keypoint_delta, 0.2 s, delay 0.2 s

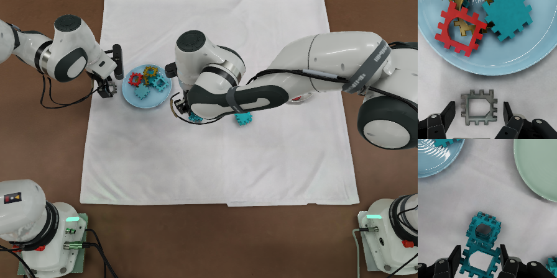R -59 948 455, -2 100 -2, 90 3 44, 56. L -393 1015 581, 0 100 0, 14 0 -99, 69. Camera 1031, -2 94 34, 100 2 0

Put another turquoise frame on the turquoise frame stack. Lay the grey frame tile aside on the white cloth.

R493497506531503514484498492 L514461505485502502501497512
